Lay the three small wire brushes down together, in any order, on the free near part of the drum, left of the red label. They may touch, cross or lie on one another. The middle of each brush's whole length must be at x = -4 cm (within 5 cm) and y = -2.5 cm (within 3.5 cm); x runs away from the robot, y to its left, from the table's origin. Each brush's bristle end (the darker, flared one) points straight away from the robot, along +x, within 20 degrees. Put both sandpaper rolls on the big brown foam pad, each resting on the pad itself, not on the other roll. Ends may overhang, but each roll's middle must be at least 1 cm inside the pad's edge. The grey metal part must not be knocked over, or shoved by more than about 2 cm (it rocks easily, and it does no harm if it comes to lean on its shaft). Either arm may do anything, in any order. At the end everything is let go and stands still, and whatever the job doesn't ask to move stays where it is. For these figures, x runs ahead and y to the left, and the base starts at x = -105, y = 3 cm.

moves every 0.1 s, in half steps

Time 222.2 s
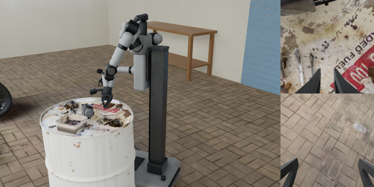C520 R408724930441568544539476589089e507668871 L443688699482598496479500598019e487565716

L447484534496516495500
L438486538498518496500
L434484533498520496500
L436486528497518497500
L436488517497518497500
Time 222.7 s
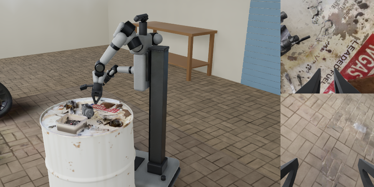C520 R408724930441568544539476589089e507668871 L427685707485599498494501600019e481567715

L432490510496520495500
L429490507497522497500
L430496500498524496500
L435502485498526496500
L437502480498526496500
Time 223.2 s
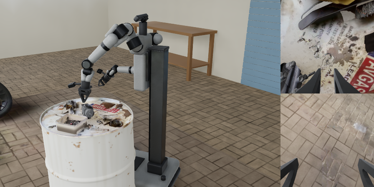C520 R408724930441568544539476589089e507668871 L408682706486599499513502599019e470572715

L448510475500526496500
L445514465500526496500
L449514459498524496500
L453518457498522496500
L456520454500522496500
